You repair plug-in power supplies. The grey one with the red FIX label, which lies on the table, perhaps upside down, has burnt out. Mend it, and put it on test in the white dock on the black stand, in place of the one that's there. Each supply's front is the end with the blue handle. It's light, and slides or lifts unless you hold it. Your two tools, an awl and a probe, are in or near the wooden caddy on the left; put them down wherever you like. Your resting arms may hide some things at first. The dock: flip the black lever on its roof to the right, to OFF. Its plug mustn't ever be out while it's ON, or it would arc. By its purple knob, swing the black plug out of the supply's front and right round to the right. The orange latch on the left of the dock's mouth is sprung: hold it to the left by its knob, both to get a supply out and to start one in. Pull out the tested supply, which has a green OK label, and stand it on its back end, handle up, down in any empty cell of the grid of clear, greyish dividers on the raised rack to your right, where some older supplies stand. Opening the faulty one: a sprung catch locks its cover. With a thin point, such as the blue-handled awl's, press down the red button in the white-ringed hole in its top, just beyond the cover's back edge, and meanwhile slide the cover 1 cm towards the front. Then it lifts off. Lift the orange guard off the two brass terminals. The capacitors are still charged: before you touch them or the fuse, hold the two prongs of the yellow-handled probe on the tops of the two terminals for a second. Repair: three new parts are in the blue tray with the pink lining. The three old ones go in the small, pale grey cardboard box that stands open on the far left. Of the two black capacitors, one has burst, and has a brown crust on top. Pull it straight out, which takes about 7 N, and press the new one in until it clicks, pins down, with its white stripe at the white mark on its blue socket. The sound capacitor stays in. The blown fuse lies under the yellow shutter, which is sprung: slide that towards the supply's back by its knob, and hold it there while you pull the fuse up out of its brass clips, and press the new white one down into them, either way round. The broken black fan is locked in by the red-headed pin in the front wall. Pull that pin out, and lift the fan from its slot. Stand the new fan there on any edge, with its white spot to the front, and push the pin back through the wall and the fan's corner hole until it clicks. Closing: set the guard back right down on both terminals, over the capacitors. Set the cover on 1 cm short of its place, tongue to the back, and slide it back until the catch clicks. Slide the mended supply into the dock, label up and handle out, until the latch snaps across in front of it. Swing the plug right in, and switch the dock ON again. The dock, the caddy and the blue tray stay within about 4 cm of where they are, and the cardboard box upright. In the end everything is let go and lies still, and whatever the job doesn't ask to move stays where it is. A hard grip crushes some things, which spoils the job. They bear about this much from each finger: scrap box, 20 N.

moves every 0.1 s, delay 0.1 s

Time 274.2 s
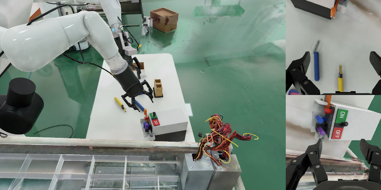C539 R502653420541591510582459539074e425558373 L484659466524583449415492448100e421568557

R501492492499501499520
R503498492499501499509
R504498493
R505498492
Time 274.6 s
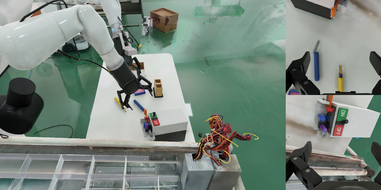C539 R500650419541591510582458540100e424555371 L484659466524583449415492448100e421568557

R505498492
R503498495
R502499497
R501499498
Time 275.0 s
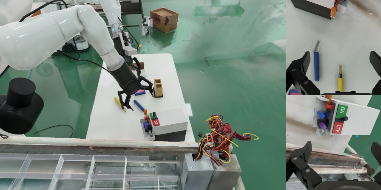C539 R501650418542590510582458539100e424555370 L484659466524583449415492448100e421568557

hold
hold
hold
hold
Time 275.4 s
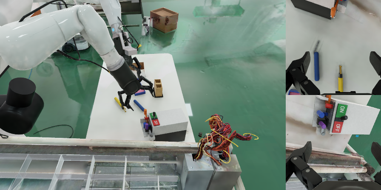C539 R502649417542590509582458539100e424555370 L484659466524583449415492448100e421568557

hold
hold
hold
hold
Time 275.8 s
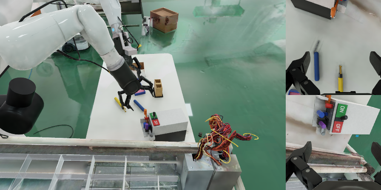C539 R502649417542590509582458539100e424555370 L484659466524583449415492448100e421568557

hold
hold
hold
hold
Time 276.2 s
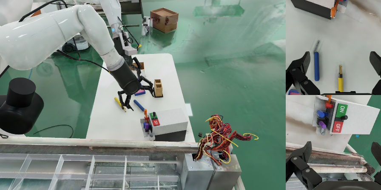C539 R502649417542590509582458539100e424555370 L484659466524583449415492448100e421568557

done
